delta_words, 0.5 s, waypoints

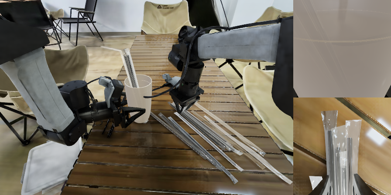R 123 375 435, -4 99 11, 85 -3 53, 27. L -41 316 396, 91 9 40, 40 -2 -92, 77. Camera 387, -1 59 81, 100 2 0

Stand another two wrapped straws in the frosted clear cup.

R right 1 down 5 near 1 cw 1 close 10 L right 0 tipaway 0 close 5
